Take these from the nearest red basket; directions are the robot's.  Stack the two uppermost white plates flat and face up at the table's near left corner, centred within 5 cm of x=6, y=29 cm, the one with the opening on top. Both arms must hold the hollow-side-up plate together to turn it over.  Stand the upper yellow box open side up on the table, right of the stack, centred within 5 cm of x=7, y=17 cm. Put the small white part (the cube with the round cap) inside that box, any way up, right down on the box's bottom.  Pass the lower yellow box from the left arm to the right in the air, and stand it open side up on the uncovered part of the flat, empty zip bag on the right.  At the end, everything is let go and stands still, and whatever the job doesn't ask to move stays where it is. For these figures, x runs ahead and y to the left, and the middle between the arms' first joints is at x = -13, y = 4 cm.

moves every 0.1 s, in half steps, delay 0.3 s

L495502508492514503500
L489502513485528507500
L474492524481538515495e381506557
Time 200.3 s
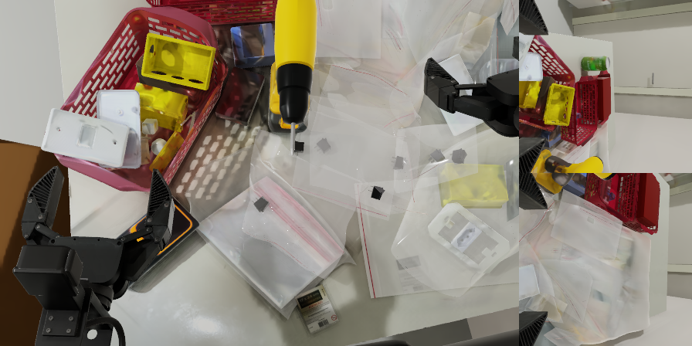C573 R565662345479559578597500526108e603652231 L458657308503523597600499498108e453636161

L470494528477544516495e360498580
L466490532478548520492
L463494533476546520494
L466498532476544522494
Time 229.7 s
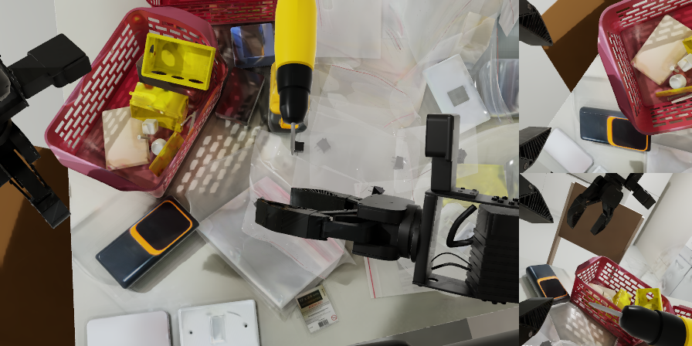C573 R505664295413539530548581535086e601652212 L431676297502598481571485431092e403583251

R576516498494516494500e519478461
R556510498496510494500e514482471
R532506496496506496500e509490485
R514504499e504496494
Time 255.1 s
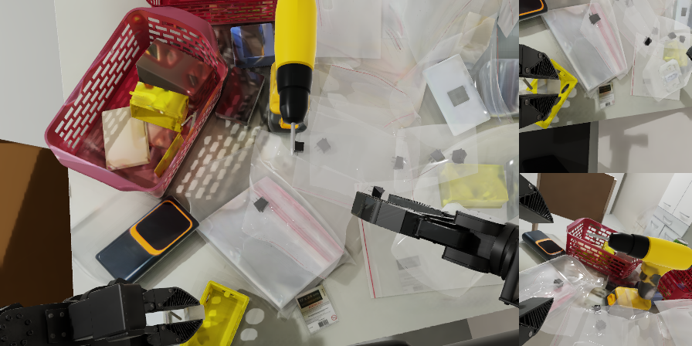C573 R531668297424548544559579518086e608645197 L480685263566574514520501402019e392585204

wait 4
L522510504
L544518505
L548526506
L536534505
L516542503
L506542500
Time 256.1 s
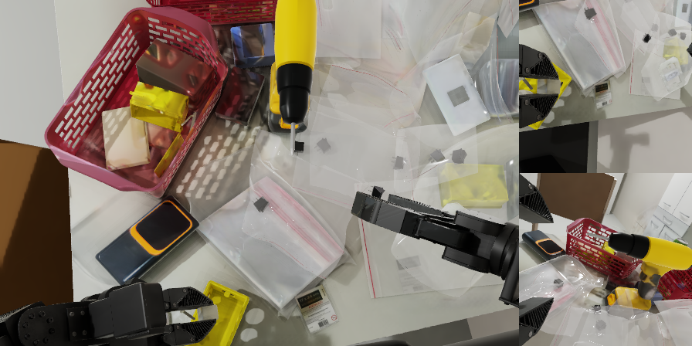C573 R531668297424548544559579518086e608645197 L485687264566574514520501402019e392589207

L500542500
L500542500
L498526502
L498510502
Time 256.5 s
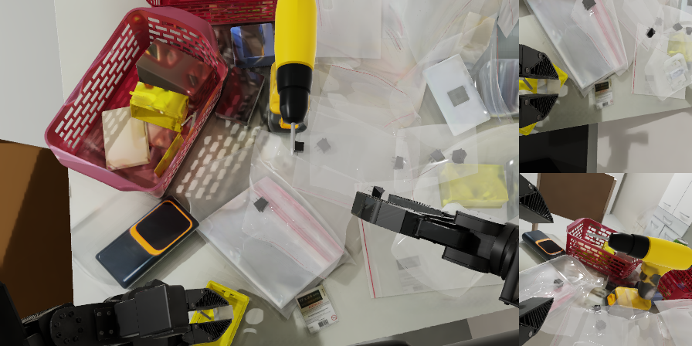C573 R531668297424548544559579518086e608645197 L488695264566574513519501402019e393597210

L500500502
hold
hold
L502498502500500500514
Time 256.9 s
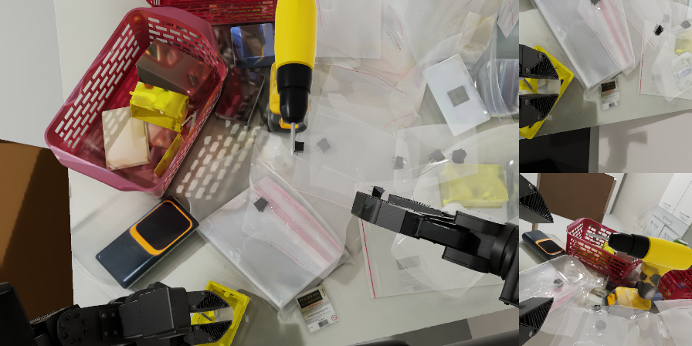C573 R531668297424548544559579518086e608645197 L488699264566574513520501402019e394599211

L502498502500500500509
L500496502500500500508
L500494502
L498462504
L495432508500498500500
L480426555500482498513
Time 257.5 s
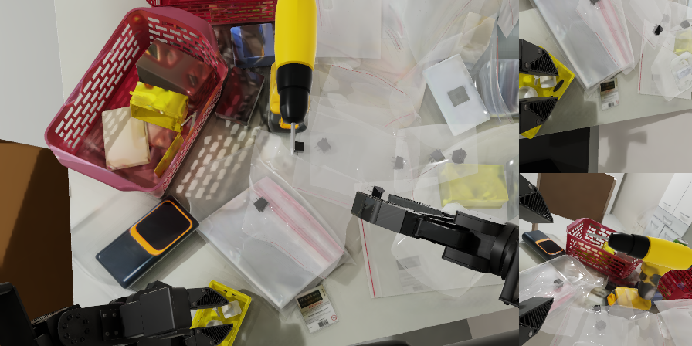C573 R531668297424548544559579518086e608645197 L488699264566574513519500402027e394599211

L465434594498466498513
L451446623498456500524
L448454629498452500518
L448458633498452500526
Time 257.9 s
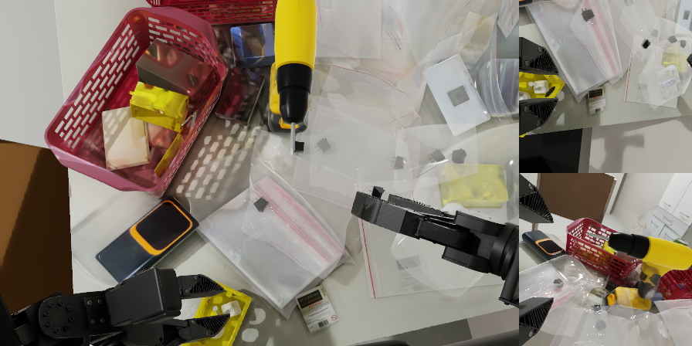C573 R531668297424548544559579518086e608645197 L485686272565573520532497405036e393593210

L450456631498452498519
L448460635496452502525
L448468633490452505517
L455478627483456513519e531564597
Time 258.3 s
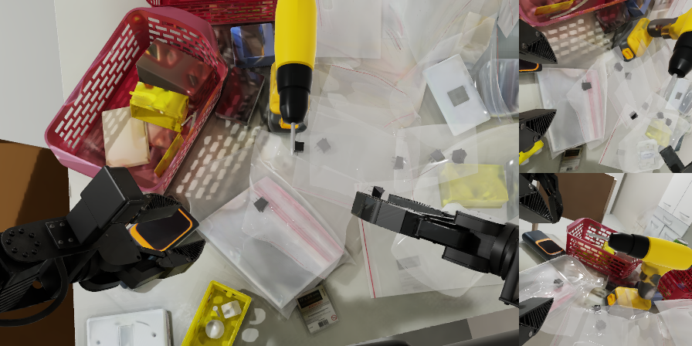C573 R531668297424548544559579518086e608645197 L476678297556574538563493423064e393594216

L457490619474458520512e549572622
L468500604468462520512
L469506596466468522508
L474504580472474520507
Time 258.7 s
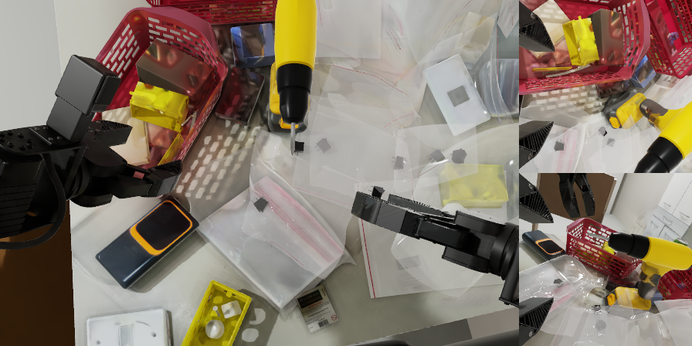C573 R531668297424548544559579518086e608645197 L466677317537583543583491445083e397600229

L479506563477478516500
L488504533487488509500
L495498512
L498496500
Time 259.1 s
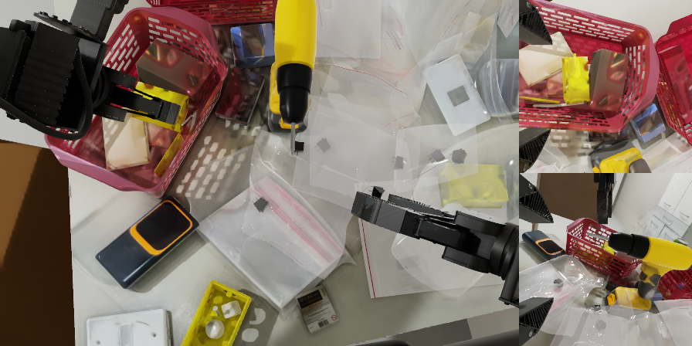C573 R531668297424548544559579518086e608645197 L460679335514595527595495469095e411607255

hold
hold
hold
hold
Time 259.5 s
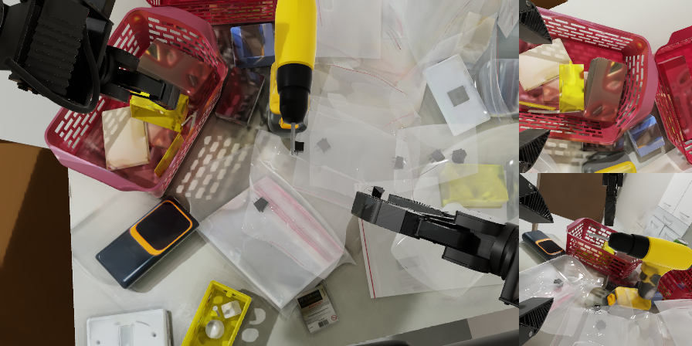C573 R531668297424548544559579518086e608645197 L459679336512596526595496470095e415606260

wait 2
L502526506
L505550514
L515574515
L517582515498502498500
L515578511e521516512
L513570511e521512512
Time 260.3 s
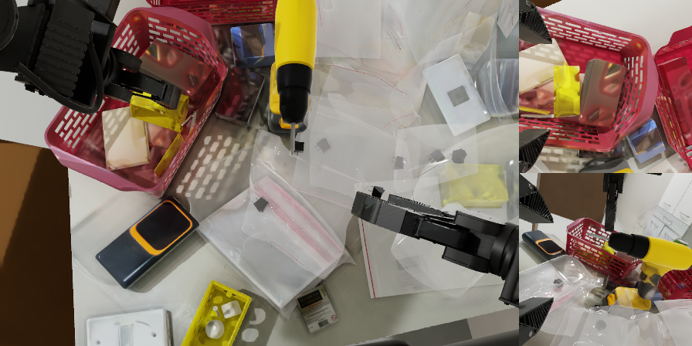C573 R531668297424548544559579518086e608645197 L460686339512596527595497470095e417608261

L507552511
L509540509
L506524504
L504512498
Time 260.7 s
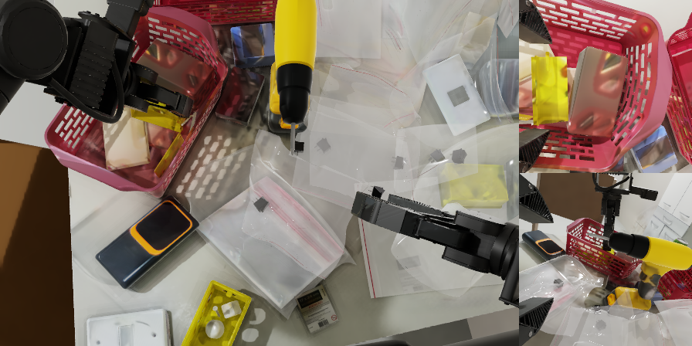C573 R531668297424548544559579518086e608645197 L462700342513596526595496469095e421611263

L502504500
L504502500
L504502498
L504502498
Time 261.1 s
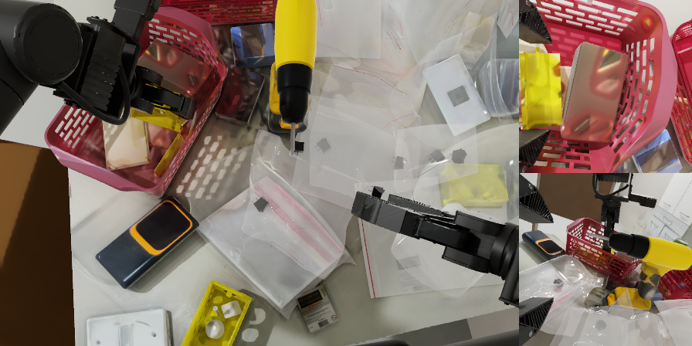C573 R531668297424548544559579518086e608645197 L462702343512596526595496470095e423612264

hold
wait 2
L502500500500500498466
L502500500500500500466
L498500500500500500471
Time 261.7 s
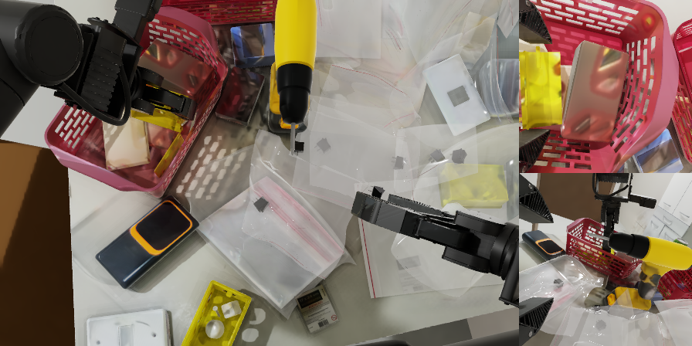C573 R531668297424548544559579518086e608645197 L462703342513596525595496469095e423613264

L498500500500500500479
L498500500500500500479
L498500500500500500479
L494474494
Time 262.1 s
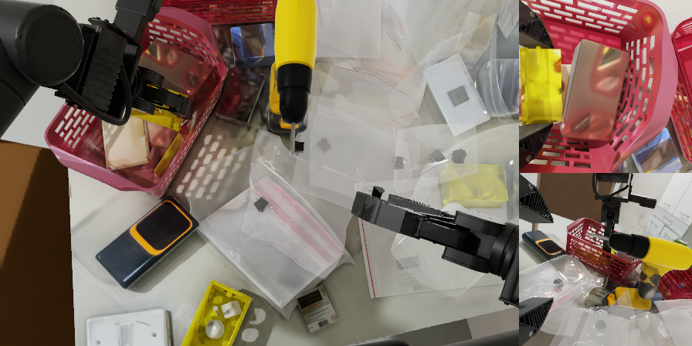C573 R531668297424548544559579518086e608645197 L463703343513596526595495469083e423613264

L491446485
L489404487
L491380491
L490388497
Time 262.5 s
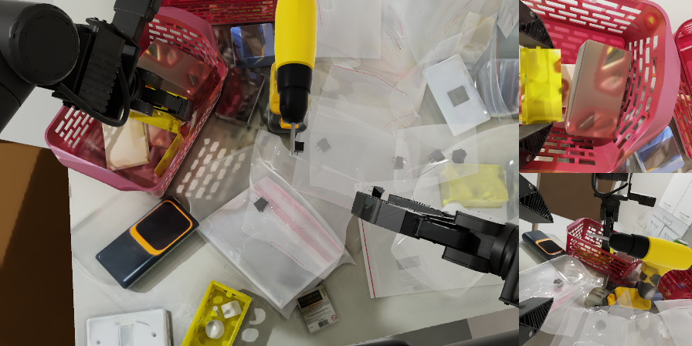C573 R531668297424548544559579518086e608645197 L462699340513596525595495469083e421611263

L492410499
L494450500
L498480506e494482502
L500496502e496488502
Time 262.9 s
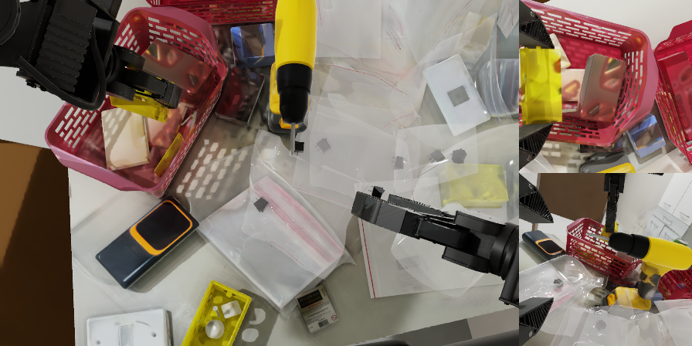C573 R531668297424548544559579518086e608645197 L460681337513596525595495469083e416606261

L500496502
L500496502
hold
hold
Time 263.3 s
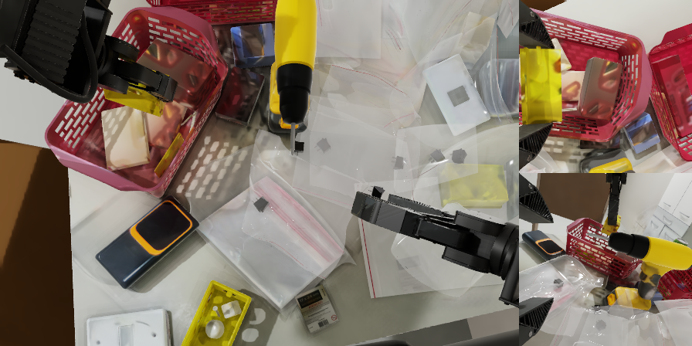C573 R531668297424548544559579518086e608645197 L460677338513596525595495469083e415603261

hold
hold
hold
hold
hold
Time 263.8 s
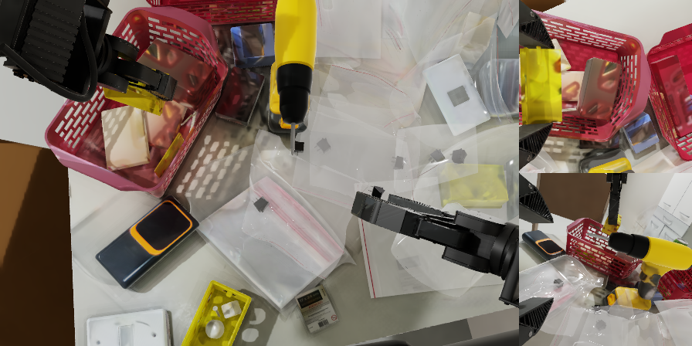C573 R531668297424548544559579518086e608645197 L460676338513596526595495469083e414603261

R494500498 L509496487497488492490
R490498495498502500500 L516494475495476486490
R482494493e514492497 L519496461491466479490
R477488492500502498500e520490497 L528494452490460475490
R475492486498502496500 L528494450490456475490
R471488486496502498500 L530496448488456475490
R469484486496504498494e502500500 L532496446486458477490
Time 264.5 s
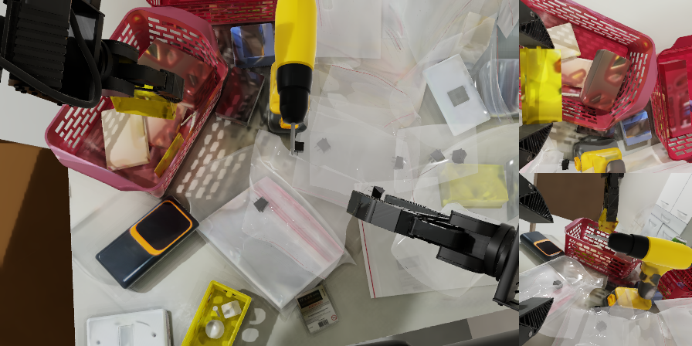C573 R529668296425549545561578515086e608645196 L465673332521594525598480493083e409605253

R465482487498504498494e504498502 L534496446486458479490
R461484481498502496493 L536496445484456479490
R461484481496502496495 L536498445481456481490
R459478485498504498495 L536498445481456483490
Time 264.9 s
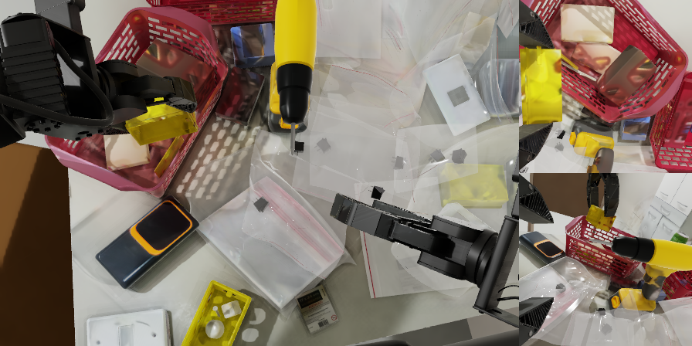C573 R525667294428552546563577511084e608644196 L470671324529592525591465523083e404607243

R459478487498504498500e493506508 L538496445479456484490
R459478485496504498495e499506512 L538498445477458484490
R459482483496502498500 L540498447477458486490
R461480485498504498495 L540500447475458488490e517540491
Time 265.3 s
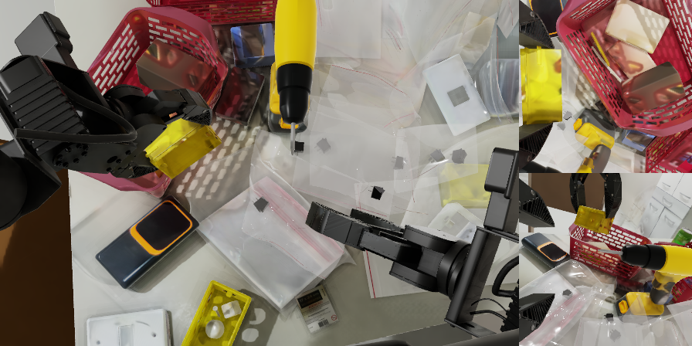C573 R518665291432557547567574506077e605646196 L478670313533591524569459559083e401609234

R465480487498504498500e487510511 L546498447473460486490e524552500
R467480488498504500500e499506518 L548498449471460486490
R471484488 L546498451469460488490
R473484488498500500500 L548498451469460490490
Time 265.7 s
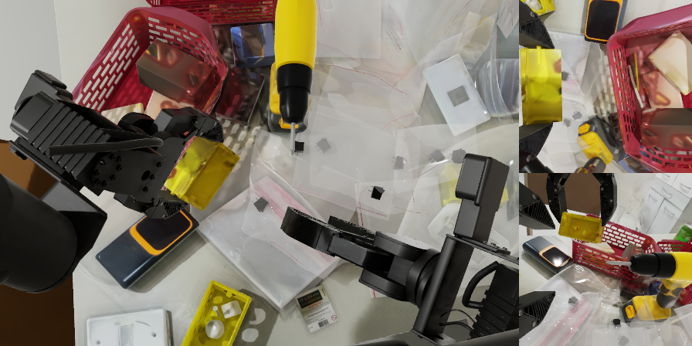C573 R511663289436560547569572501072e602648198 L485670304535592518543467584083e403614233

R477486492498502500500 L546502449469462490490
R480484495500502500495e505506520 L541498459475470492490
R484488495500502500495e516504525 L532498470480474495490
R490492495 L519496485490488495490
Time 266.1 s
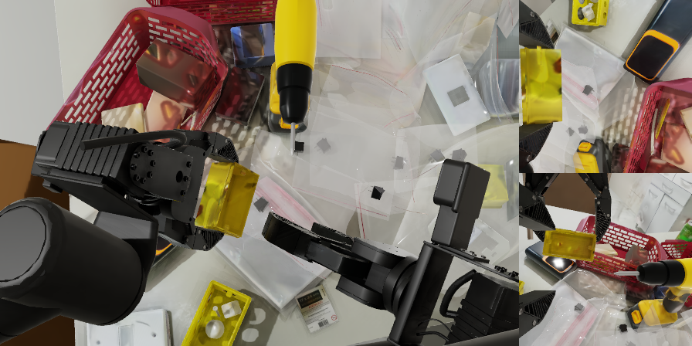C573 R507662287438562547571571500071e601649200 L492670296537592510516483597083e409622236

R494492496 L511496493
R498494500
R498494500
R500496500
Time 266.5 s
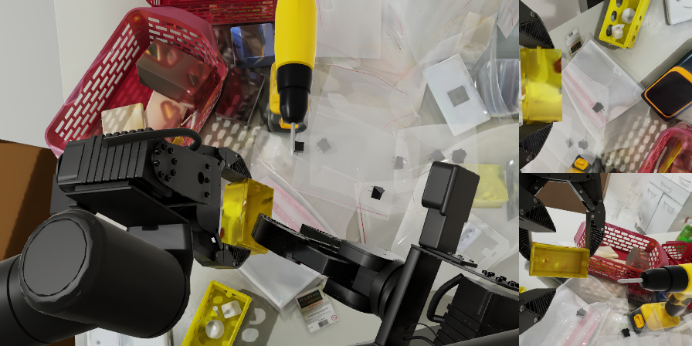C573 R505660286438563548571571498067e601650203 L497669291539592505501494600083e414626241

R500496500
hold
hold
hold
hold
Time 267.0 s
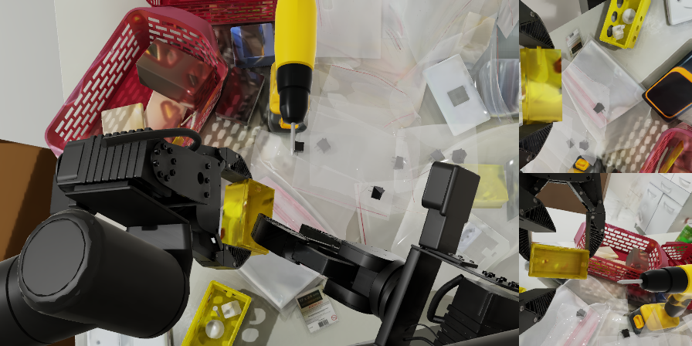C573 R505660286438562548571571499067e600650204 L497669291539592504501495600083e414626241

R485512511496502500500
R470524522494502502500
R464534527492502501500e483516543
R466536526494502500500e492512548
R470534520
R475532516
R485520509e503502520
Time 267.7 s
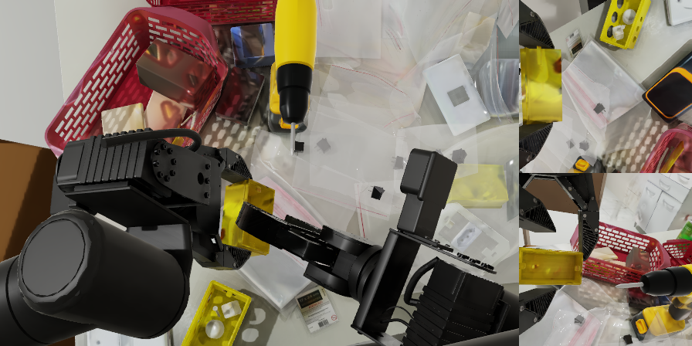C573 R499664291438563547570572495067e597652209 L497669291540592504501495600083e414626241

R496512502e509500515
R500508500
R500508500
R500508500
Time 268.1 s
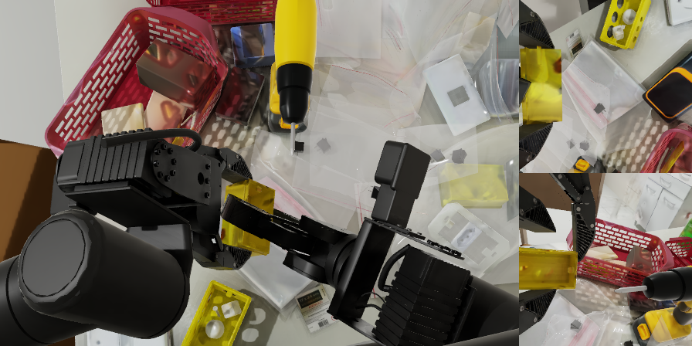C573 R496667293439564547570571495067e597653213 L497669291540592504502495600083e414626241

R500508500
R500506500
R500504500
hold
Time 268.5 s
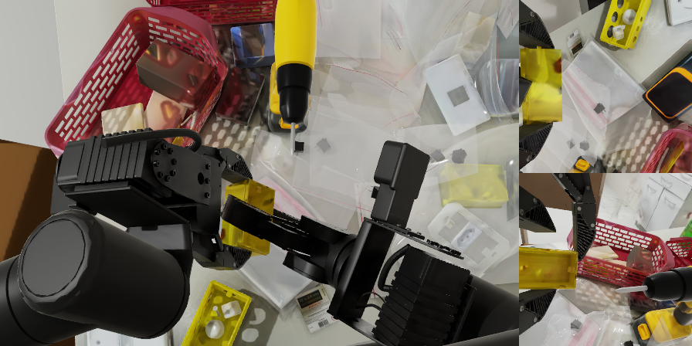C573 R496667293439564546570571495067e597653213 L497669291540592504502495600083e414626241

hold
R500500500500500500461
R500500500500500500461
R500500500500500500470
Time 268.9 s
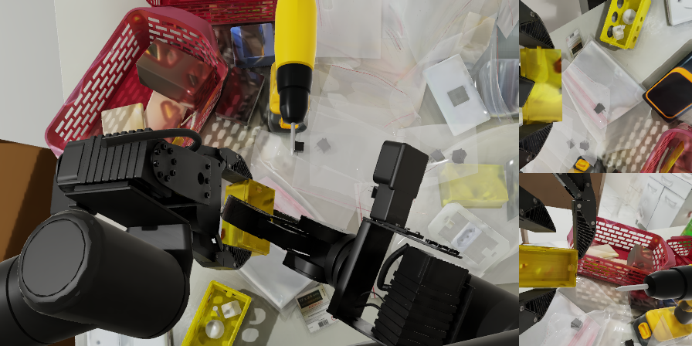C573 R496667293439564546570571495067e597653214 L497669291540592504502495600083e414626241

R498498498500500502485
R498498498500500502485
R498498500500500502485
R498498500
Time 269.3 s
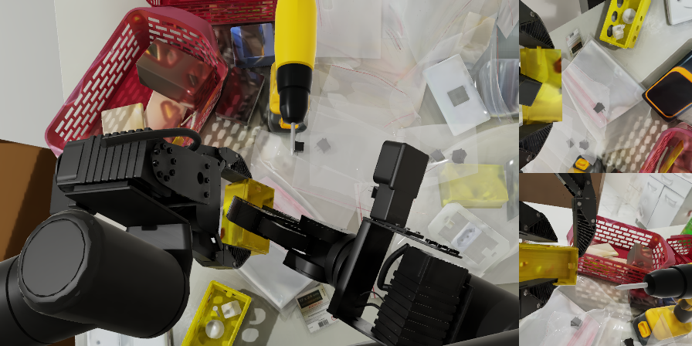C573 R496668293439564546571571494044e597653214 L497669291539592505501494600083e414626241

hold
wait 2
L500500500500500500519
L500500500500500500519
L500498500500500500517
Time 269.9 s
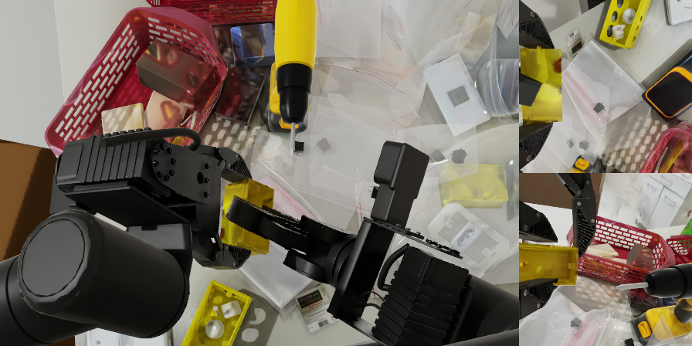C573 R496668293439564546570571494044e597653213 L497669291539592505501494600083e414626241

Re518498521 L496496502500498502508
R522524502502500494490e541490515 L484472501
R540546503507496488490 L472446500502502500500
R570546503518494475490 L437450511518514505500
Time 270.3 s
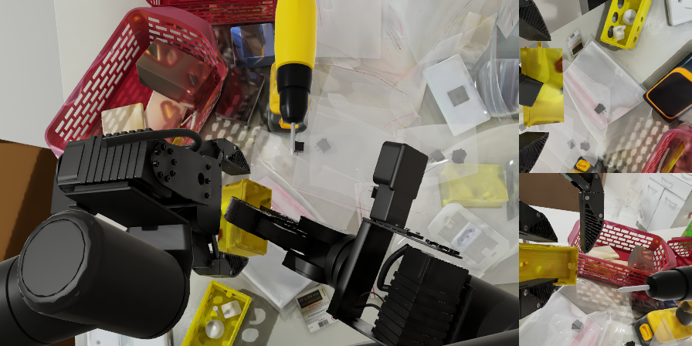C573 R496667293438563546569572494044e600653214 L497669290539592504501495600102e413625240

R596538505529492464490 L410468517529528508500
R602524498529488460490 L397490514531532510500
R605526492523488456490 L395500516531532510500
R601534483510488453490 L411506512525526510500
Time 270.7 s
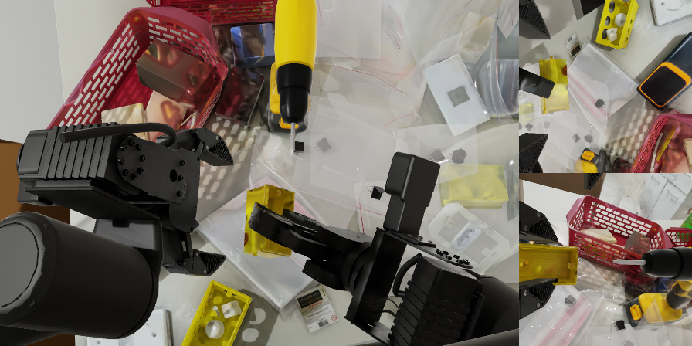C573 R508676293446567552580560506044e611648215 L488661291538592509514485598102e406618233

R596540473500488450490 L425506509519520509500e473434434
R590540477496488452490 L458504503510510507500e493484465
R582538476491488453490 L480506503
R568532481493490461490e501500520 L496504500
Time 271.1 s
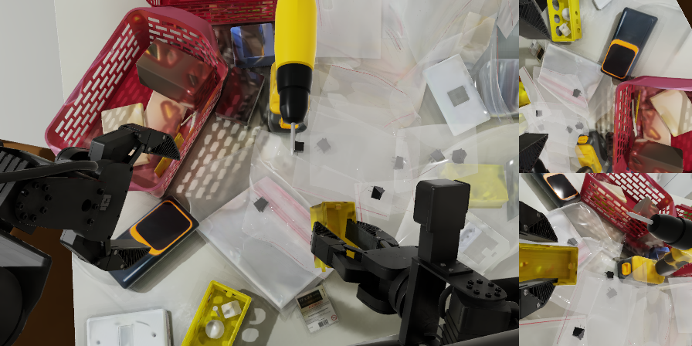C573 R529685289467578552594528517044e623641217 L471660293536591519536467588102e395604216

R555530486494492467490e497504512 L496500502
R531518494497498484490 L496500504e506522496
R508506503 L496500504e506522496
hold
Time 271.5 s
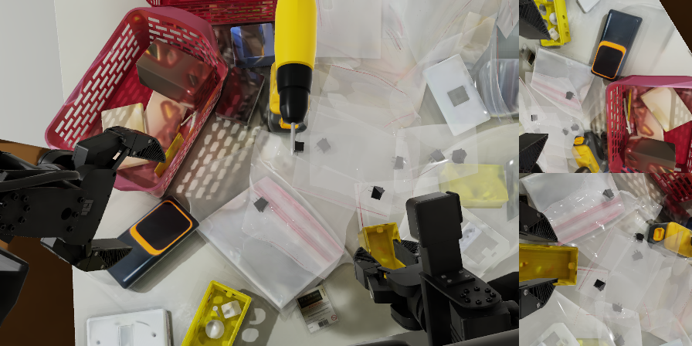C573 R542691284485587547597504524044e626640221 L469661293535591520536467587102e395603212

hold
hold
hold
hold
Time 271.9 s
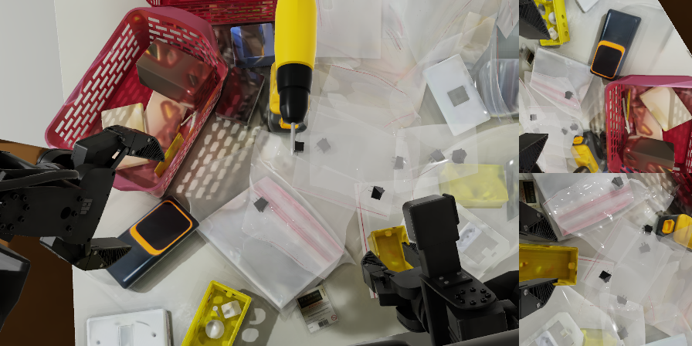C573 R544692284488588546597500525044e625640222 L469661294535592520536467587102e395605212

hold
hold
hold
hold
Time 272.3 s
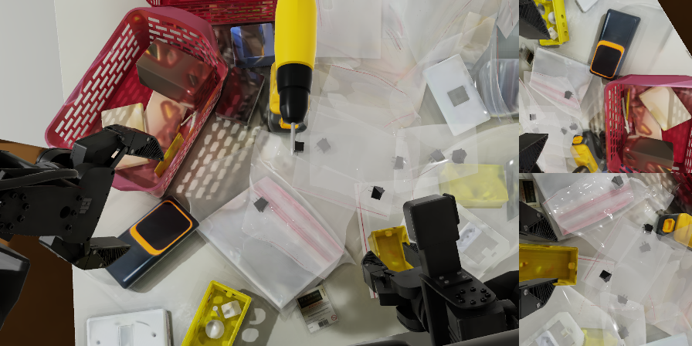C573 R545693284488588546597500524044e626640222 L469661294535592520536467587102e396606212

R500520500500498500490
R498542500500496500490
R502550494
R502544494
R500536494
R500532496
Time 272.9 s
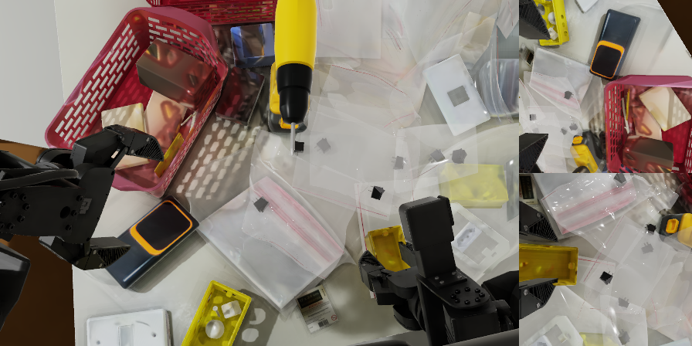C573 R544699285487588546597500526044e626640221 L469661294535592520536467587102e396606212

R498518496
R498508496
hold
hold
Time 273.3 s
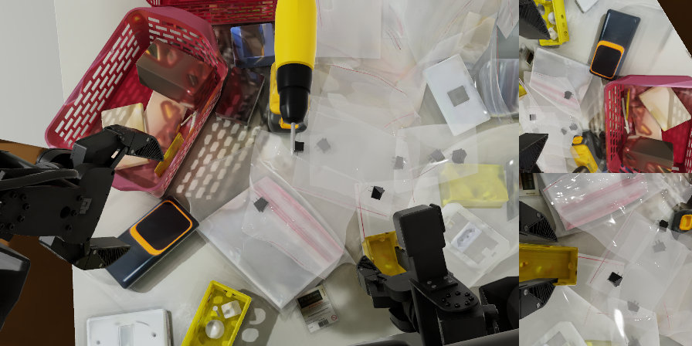C573 R545704284488588546597500526044e626640220 L469661294535592520536467587102e396606212

hold
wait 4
R500498500500498500521
R500498500500498500521
R502496500500498500518
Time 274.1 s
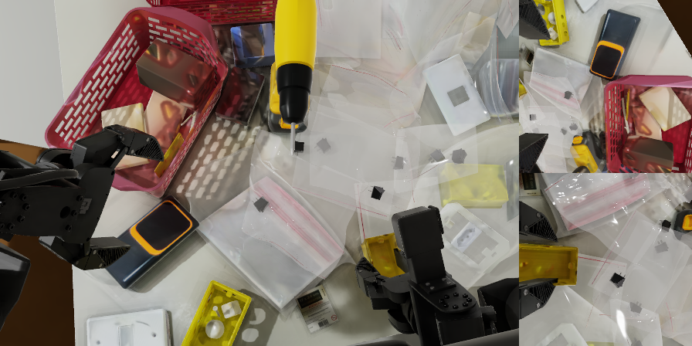C573 R544705284488588546597500526044e626640220 L469661294535592520536467587102e396606212

R502492502500500500507
R499462508
R497434512
R493418520
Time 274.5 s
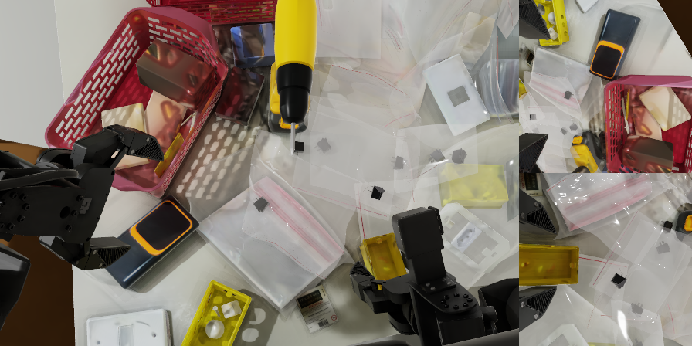C573 R545705283487588545596500526063e626640220 L469661294535592520536467587102e396606212

R495420520
R495448516
R495476512e492506499
R496490502e492506493
